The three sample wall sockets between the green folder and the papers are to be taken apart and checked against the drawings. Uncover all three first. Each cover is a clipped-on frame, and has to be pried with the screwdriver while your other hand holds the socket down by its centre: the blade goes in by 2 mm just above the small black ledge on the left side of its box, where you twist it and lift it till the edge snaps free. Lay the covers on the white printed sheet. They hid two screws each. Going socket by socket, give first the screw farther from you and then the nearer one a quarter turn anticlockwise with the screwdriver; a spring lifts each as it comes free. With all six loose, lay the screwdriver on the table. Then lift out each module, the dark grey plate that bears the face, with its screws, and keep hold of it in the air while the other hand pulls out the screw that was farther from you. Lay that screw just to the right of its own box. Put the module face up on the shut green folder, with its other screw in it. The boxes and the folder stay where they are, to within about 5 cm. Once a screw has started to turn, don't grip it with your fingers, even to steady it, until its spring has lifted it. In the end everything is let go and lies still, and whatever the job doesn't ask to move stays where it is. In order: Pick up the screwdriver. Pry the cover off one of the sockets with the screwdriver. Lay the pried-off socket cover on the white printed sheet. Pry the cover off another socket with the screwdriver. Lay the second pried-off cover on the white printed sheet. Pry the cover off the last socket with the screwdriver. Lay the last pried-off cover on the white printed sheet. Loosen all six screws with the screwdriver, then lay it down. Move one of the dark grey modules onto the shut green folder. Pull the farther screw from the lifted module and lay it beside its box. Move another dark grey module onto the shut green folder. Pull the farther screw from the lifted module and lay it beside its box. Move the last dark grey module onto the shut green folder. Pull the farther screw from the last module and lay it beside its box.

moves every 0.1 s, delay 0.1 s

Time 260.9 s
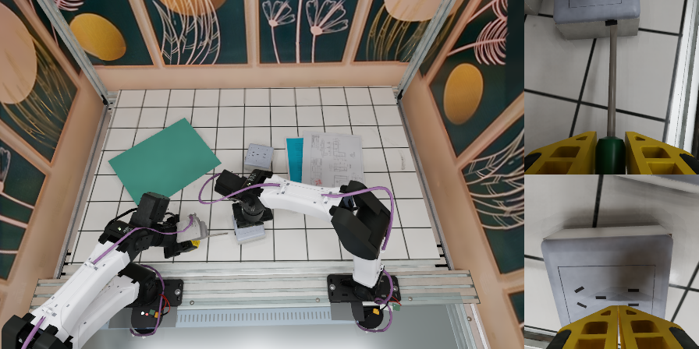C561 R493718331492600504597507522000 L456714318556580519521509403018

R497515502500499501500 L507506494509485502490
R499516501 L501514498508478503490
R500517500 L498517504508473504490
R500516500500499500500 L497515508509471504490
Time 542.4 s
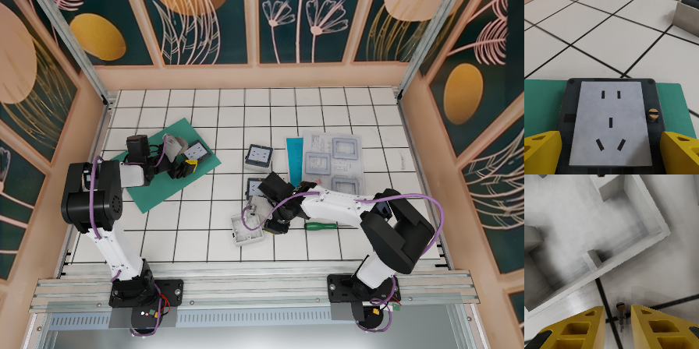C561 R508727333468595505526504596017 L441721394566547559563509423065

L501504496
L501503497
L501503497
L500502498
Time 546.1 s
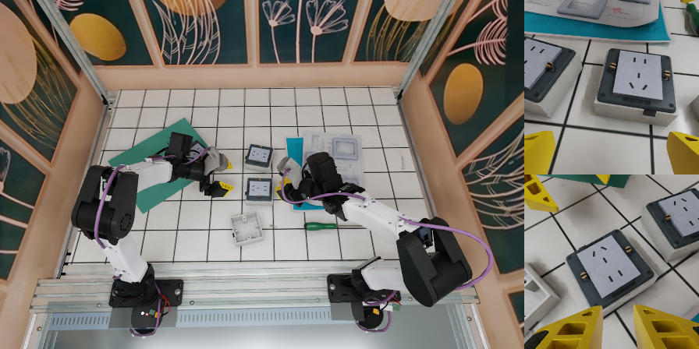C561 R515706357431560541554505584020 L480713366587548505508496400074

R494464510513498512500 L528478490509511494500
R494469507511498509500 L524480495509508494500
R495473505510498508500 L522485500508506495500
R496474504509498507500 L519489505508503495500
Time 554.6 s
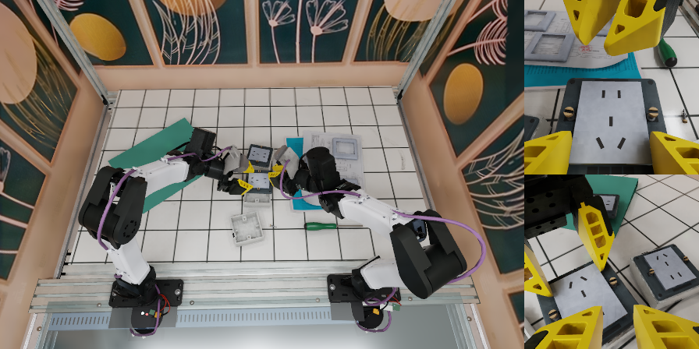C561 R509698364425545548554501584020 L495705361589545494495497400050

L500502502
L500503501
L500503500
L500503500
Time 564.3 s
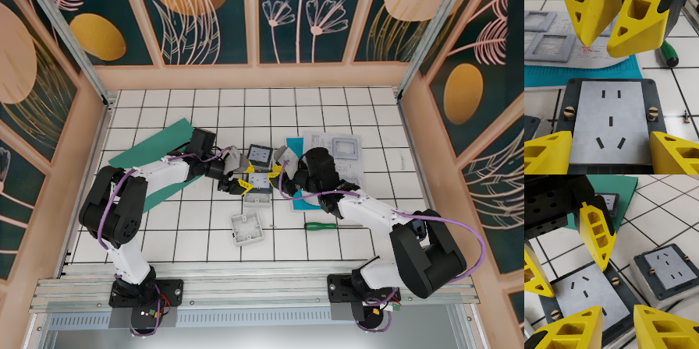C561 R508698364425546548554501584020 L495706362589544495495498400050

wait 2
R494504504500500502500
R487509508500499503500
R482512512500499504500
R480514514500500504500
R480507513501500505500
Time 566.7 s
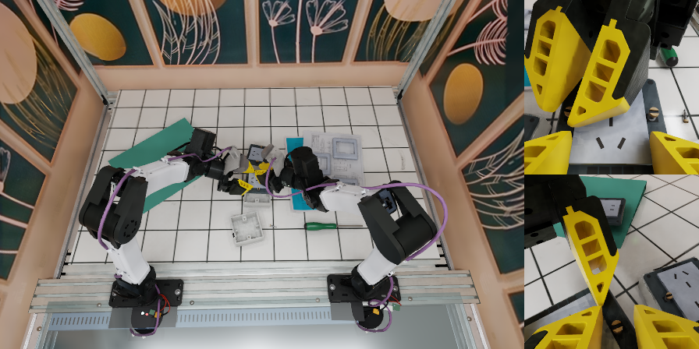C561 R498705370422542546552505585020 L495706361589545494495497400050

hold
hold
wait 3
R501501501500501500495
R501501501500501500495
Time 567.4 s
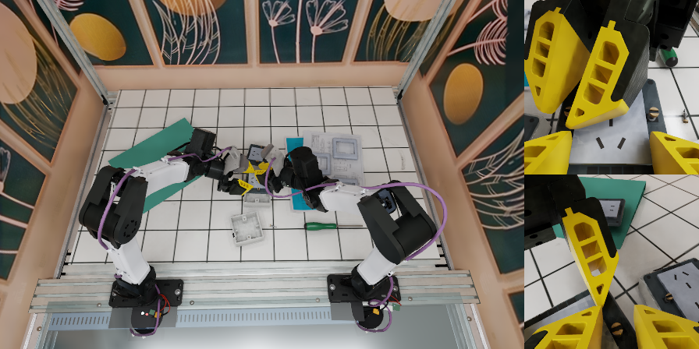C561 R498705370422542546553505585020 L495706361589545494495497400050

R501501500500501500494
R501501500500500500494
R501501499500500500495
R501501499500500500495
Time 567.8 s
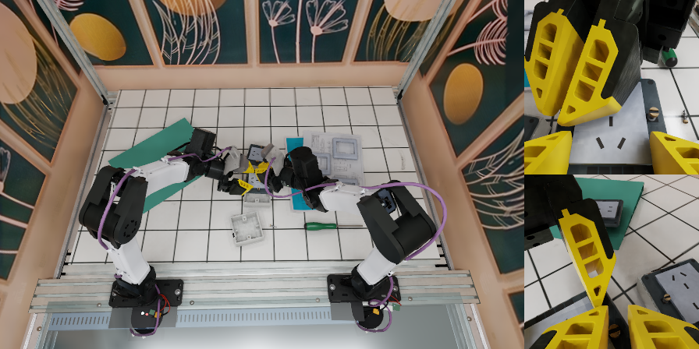C561 R498705370422541547553504585012 L495706361589544494495497400050

R501501499499500500495
R501501499499500500495
R502501500499500500495
R502502499499500499495
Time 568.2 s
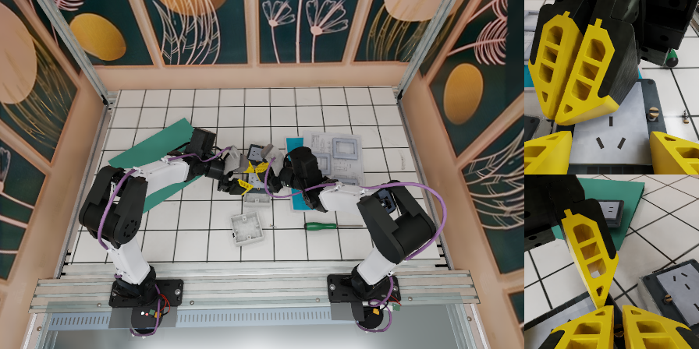C561 R498705370422541547553504585006 L495706361589544494495498400050

R501501499499500499495
R500502498499500499507
R501502499
R501498499
R502494499
R501490499
R502487499
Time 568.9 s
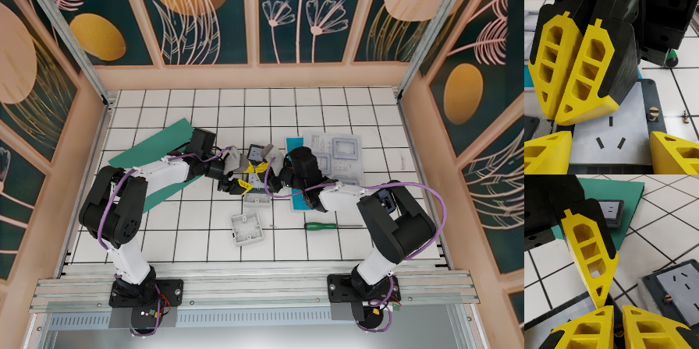C561 R498705370422542547553504585006 L495706361589544494495498400050

R502479499
R502472499
R500473500
R499475501503499502500 L499502502
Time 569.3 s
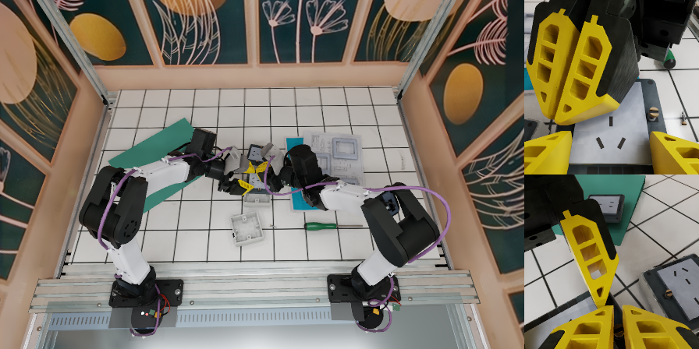C561 R499704369423545545553506584006 L495705361590544493494498400050

R499479501504499503500 L499502502
R499480501504499503500 L499502502
R498479502505499503500 L499502502
R499480502505499503500 L499502502
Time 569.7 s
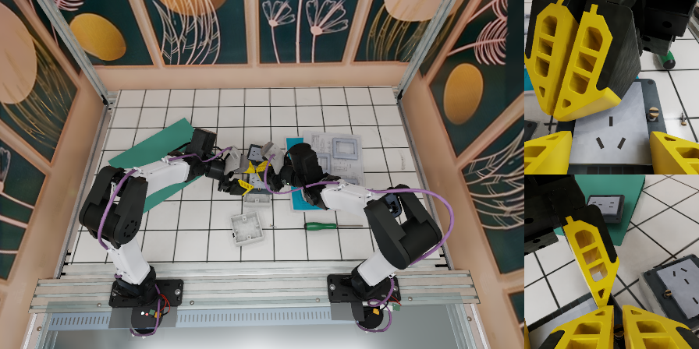C561 R499703369424546545554506584006 L495705361590543493494498400050

R498481502505499503500 L499502502
R498485502504499502500 L499502502
R499491502
R499497501
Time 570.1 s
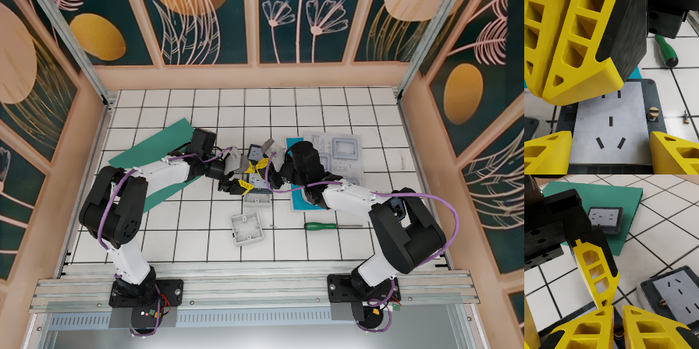C561 R498698370423542547554504584006 L495706361589545495495498400050

hold
hold
hold
hold
hold
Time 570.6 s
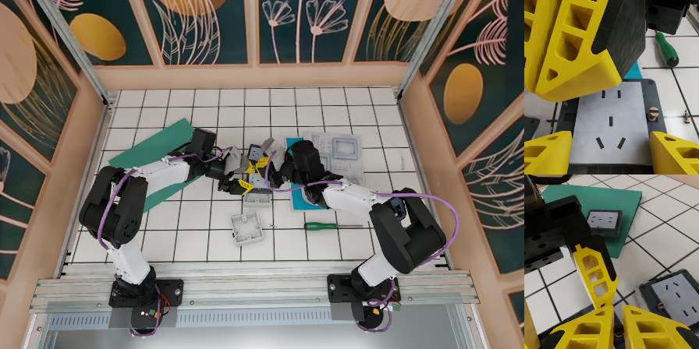C561 R498698370423542547554504584006 L495706361589545495495498400050

R511503492497500496500 L485500503500496500500
R523504486494500492500 L471500506500492501500
R533505480492500489500 L458500508501488501500
R525508483493499491500 L468499500501492501500
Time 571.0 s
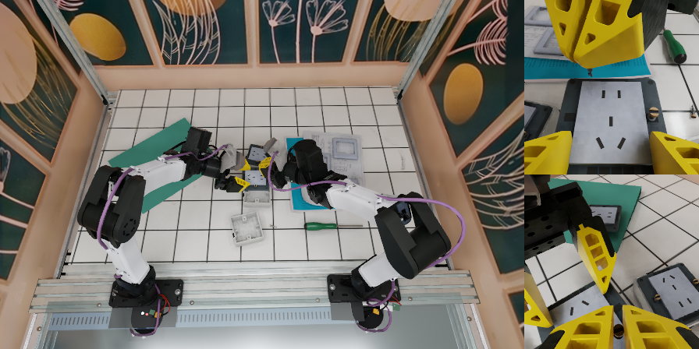C561 R502697369424545547554503584006 L490707365589545499501497400050

R519520484490499488500 L470496498503492501500
R514530486488498486500 L468495500504492501500
R516531488487499484500 L460498500503490502500
R512522493491500488500 L468497501504492501500
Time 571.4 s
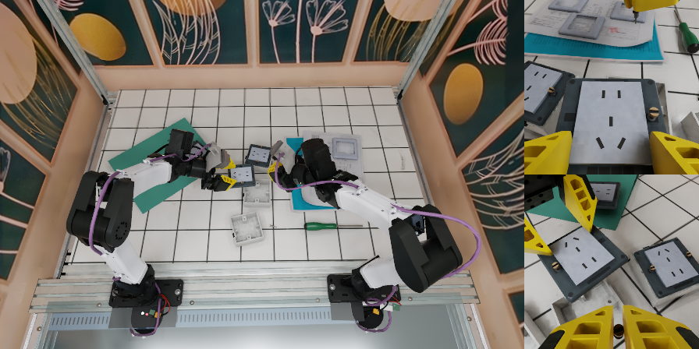C561 R508698365428555543553504585006 L479707367588546509512497401050

R512524495490500487500 L469498499503492502500
R512529496489500484500 L468499497502492502500
R514533498488501482500 L461500498502490502500
R512531498490502485500 L469500497502492502500
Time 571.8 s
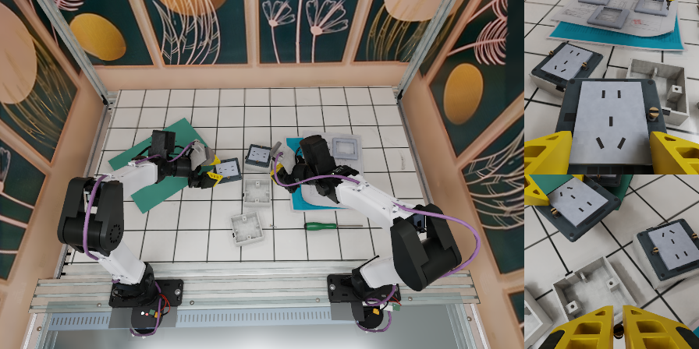C561 R510701364434565537552504586006 L466706371586546522525501403050

R514535496489502484500 L470501495501493502500
R515535496489502482500 L469501495501492502500
R515536498488501481500 L462502496500490502500
R513531496490501484500 L471501494500492502500
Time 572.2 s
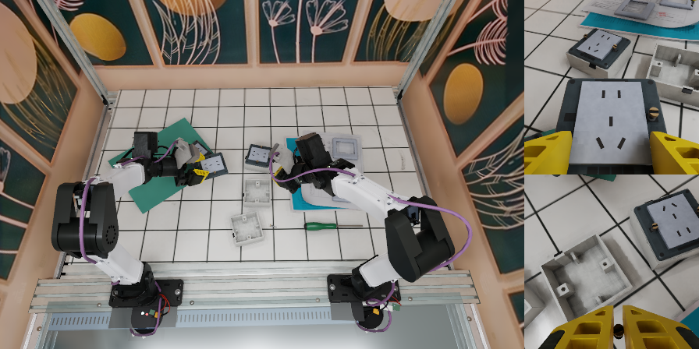C561 R512705364441574533552504585006 L456706374583546531534503406050

R513532494489501483500 L472501493499493502500
R514534493488501482500 L470502493499492502500
R514536494487501480500 L463503495499490502500
R513542494487501479500 L458502497500488502500
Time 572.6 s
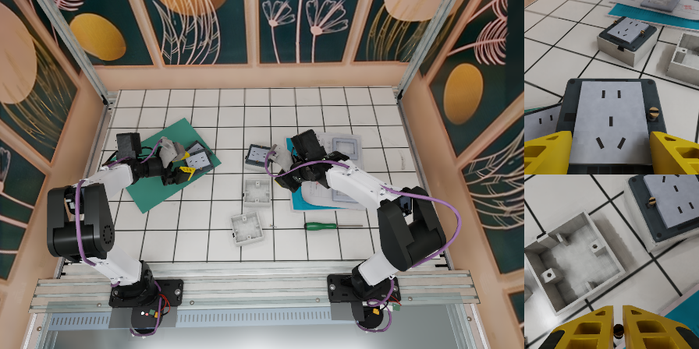C561 R515710365450582528553504585006 L445706376578547541544505410050

R510545492486500479500 L460503496500489501500
R507546491486499479500 L461503497500489501500
R506543490488499482500 L465512497499490501500
R507538490491500486500 L471520497499492501500
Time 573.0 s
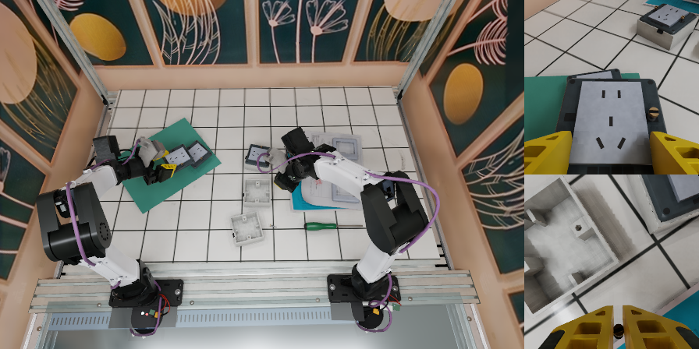C561 R515719366463591519554504584006 L429706379571547553557507418050

R508531489493500489500 L481523496499495501500
R508524490495500491500 L491530495
R507521490495500492500 L499529494
R506520490495500493500 L502527495
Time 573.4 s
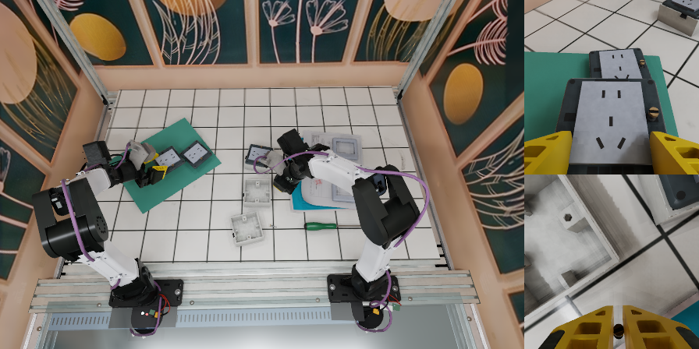C561 R516723366467593517554504584006 L422711380567547557562506422050

R505519490495500493500 L502523495
R505520489495500493500 L502519496
R505520490495500493500 L502515495
R505517490495500494514 L502514494
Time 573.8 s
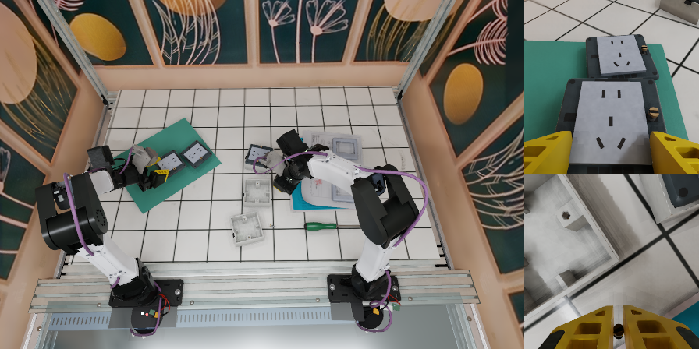C561 R516724365469594516554504584006 L422716380567547557562507422050

R506511493497500496511 L503515493
R505506495498501498506 L503517493
R503504496 L503518493
R503504495 L503516493
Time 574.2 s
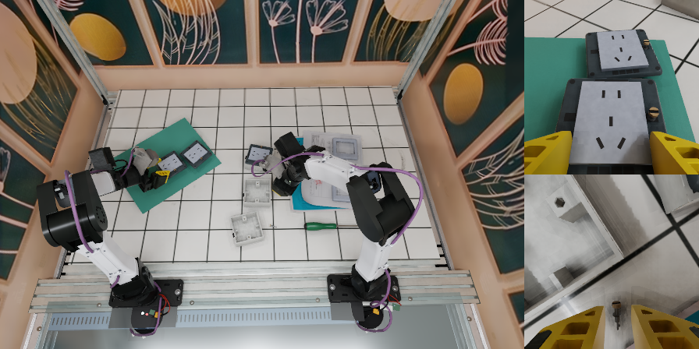C561 R516726365472595515554503584017 L422718380567547558562508422050

R503503495 L503512493
R502502496 L503509492
L503508492499500500516
L503509492499500500516
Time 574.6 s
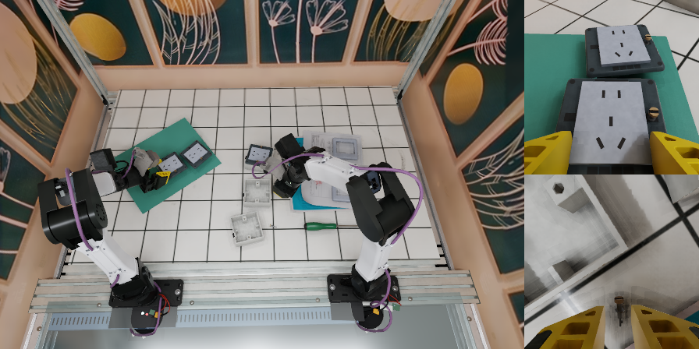C561 R517727363473595513554504584017 L422719380567547558562508422053

L503509492499500500511
L503507493
L502504496
L501502498
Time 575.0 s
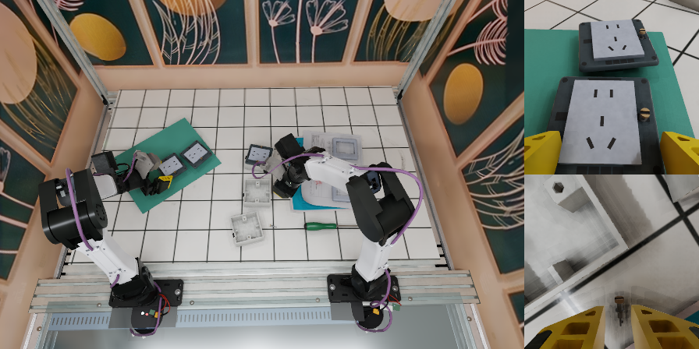C561 R517728363473595513554504584017 L423721379567547558562508422065

L501502498
L501502498
L501501498
L501501498
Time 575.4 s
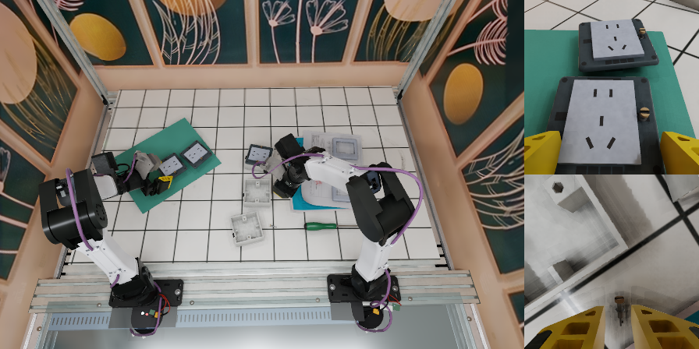C561 R517728363473595513554504584017 L423721379567547558562508422065

L501501498
L501501499
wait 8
R499483501 L498487501
R499467502 L496472504
R495456513506502507500 L503462513499504500500
R489449527512505513500 L509453525501509501500
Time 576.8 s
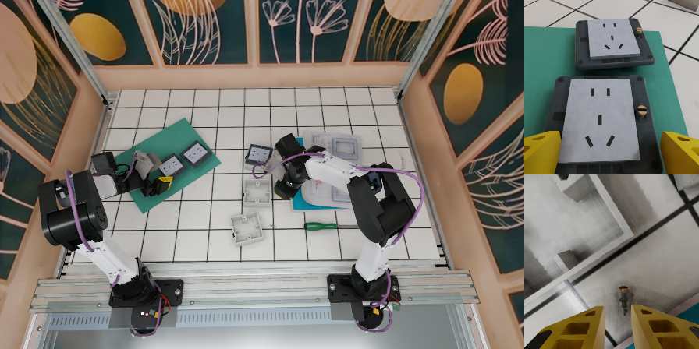C561 R518725362474596511554505584017 L423720378567548556562505422065

R487459533515507517500 L519458533503514501500
R486469537515507519500 L531471530501518500500
R485477536514506518500 L530488521498517499500
R486478534515505519500 L533497517496517498500
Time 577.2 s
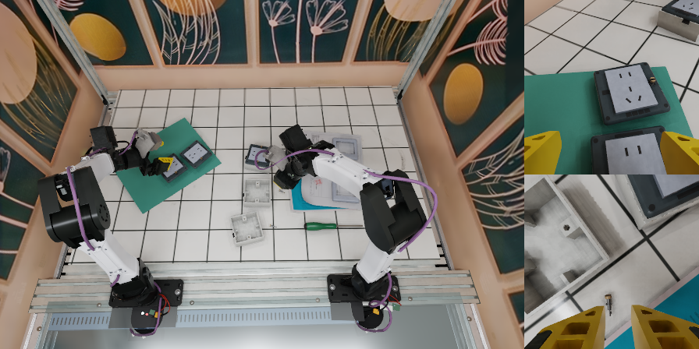C561 R517716368466591523559502581017 L427708389571549550553510415065

R486476534516505520500 L535493517498518497500
R487474532516504519500 L533489517500516497500
R487469534518504520500 L537487516501517496505
R487465535519504521500 L540488513500518495505
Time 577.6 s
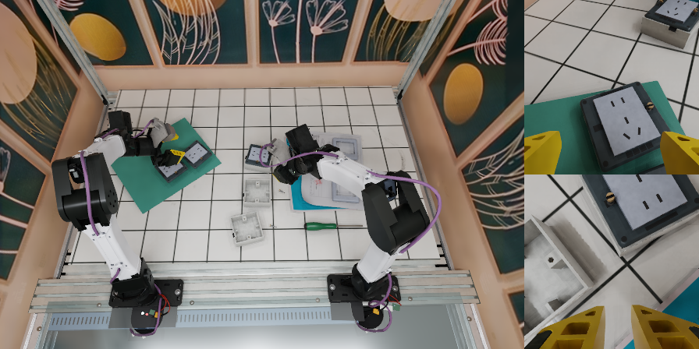C561 R515715374457584532563502578017 L437708395577552537539506408066

R489466532518503520500 L536489513500517495500
R490461532519503521500 L540489509500517495500
R491458531521502521500 L542490506499518495500
R492458528520502519500 L538490505499516494500
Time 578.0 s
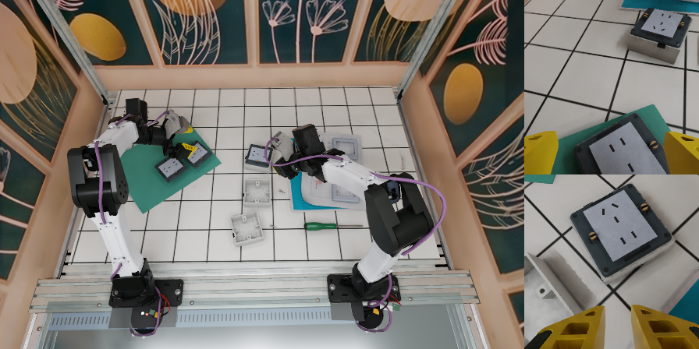C561 R514711380448574543567503575017 L447707400582552524524506403070

R494454527521501520504 L542491503499517494500
R495451527522501521500 L544493499498517494500
R496453524521500519500 L539492499498515494500
R495459520518500515500 L542493495498515493500
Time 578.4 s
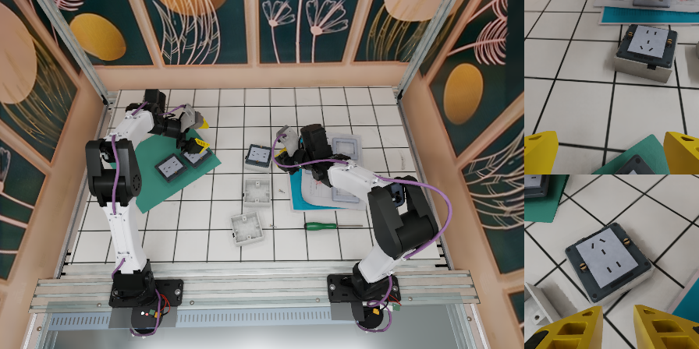C561 R515706384441561553569504572020 L459706402585552510509505401070

R493464515515499511500 L543493492497516493500
R494470511512498508500 L538493493498514493500
R495473509510498507500 L541494490498515493505
R496476508509498506500 L543495485496515493505
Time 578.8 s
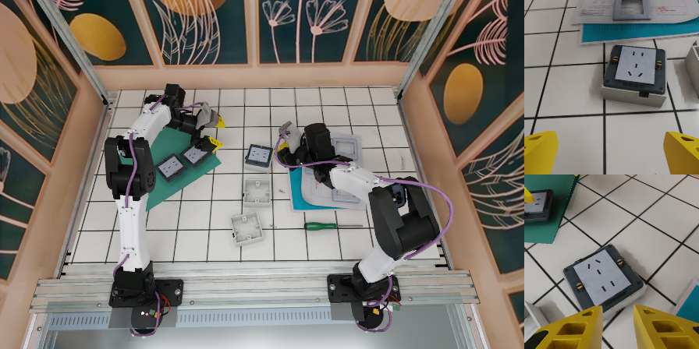C561 R514703387438554557569503572020 L471706402586551498495505400071

R497476508509498506500 L538495487497513493500
R497478508508499505500 L537500485496512493500
R498484507507499504500 L532503485496510494500
R498490505504500502500 L525503489497507494500
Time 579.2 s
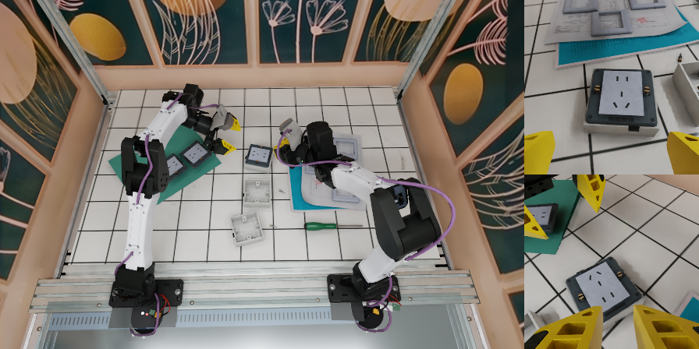C561 R514699388435549559568502573020 L483707399586549486482504402074

R499495503 L521505492497504494500
R500498502 L518506494498502494500
L516509496498501494500
L513504500500501494500
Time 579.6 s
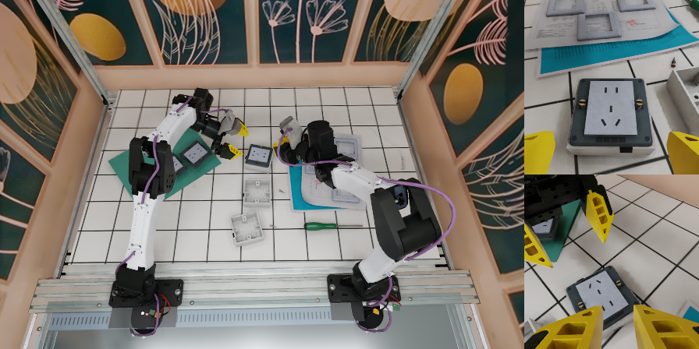C561 R513697389434546560568502573020 L488711396585549481478501403074

L514498503502501494500
L513497503502500494500
L514499502501500494500
L514500501500500494500
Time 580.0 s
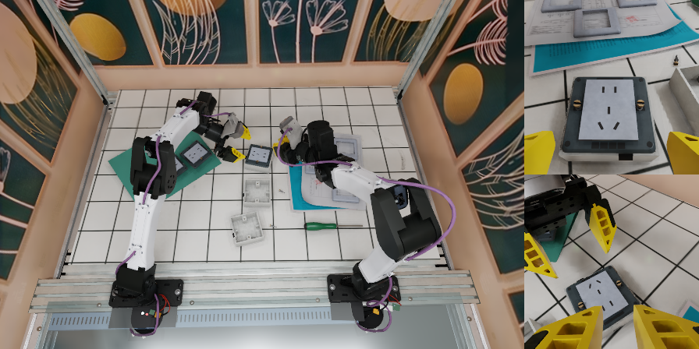C561 R513697389434546560568502573020 L490714395585549480477500403074

L514496502501500494500
L513496502502501494500
L511495502501501494500
L509492502501501494500
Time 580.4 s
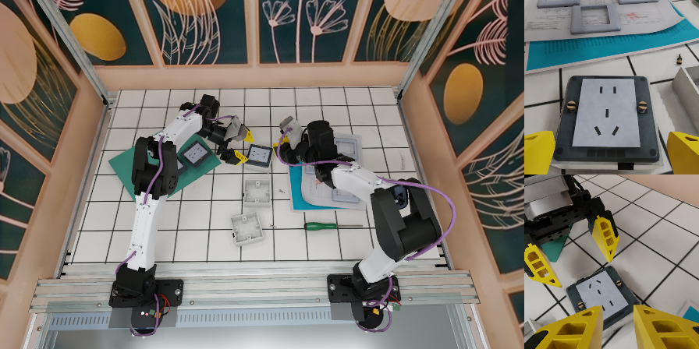C561 R513697389434546560568502573020 L492716395585548480477500403074

L508492502501500494500
L508492502501500494500
L508492502501501494500
L508489502501501494500
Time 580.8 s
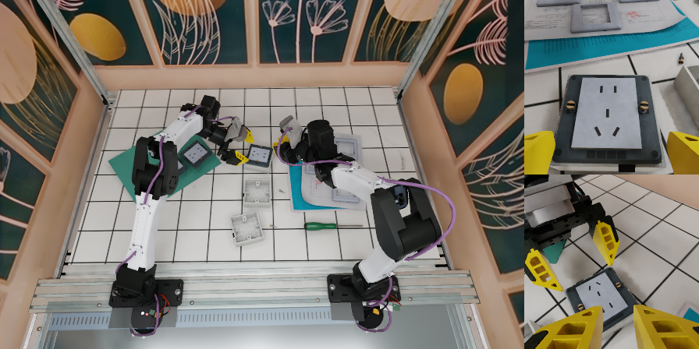C561 R513696389434545560568501573020 L492717395585548481478500403074

R500502499 L507489502501501495500
R500502499 L505491503502500496500
R500502499 L503493503502500497500
R500502499 L501496503
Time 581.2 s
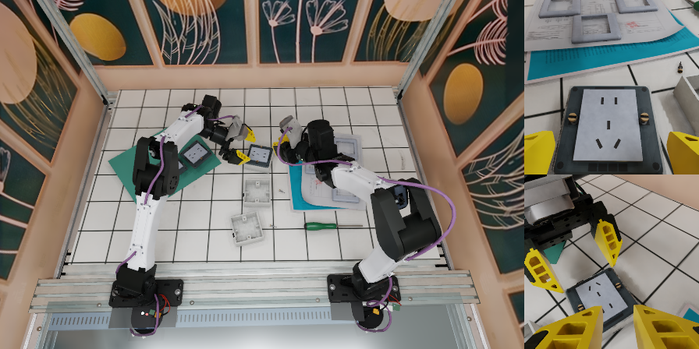C561 R513696389434545560568501573020 L494715395587545480477501403074

R500502499 L500497501
R500502499 L500498501
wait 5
L501504500499500501500
L502508499
L501513499498501501500
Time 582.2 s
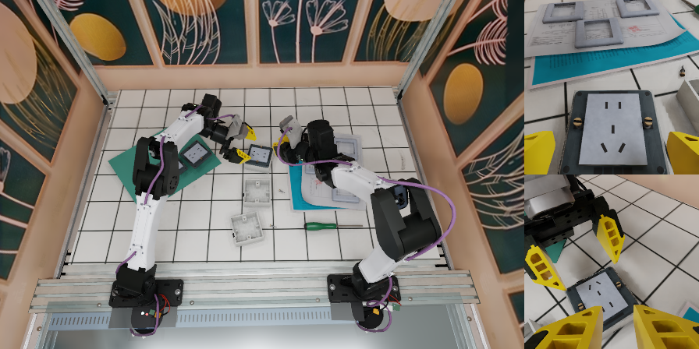C561 R513696389434546560568502573020 L494714395588544481477502403074

L501518498497501502500
L501522498496501502500
L500527496494501503500
L500528495493501503500
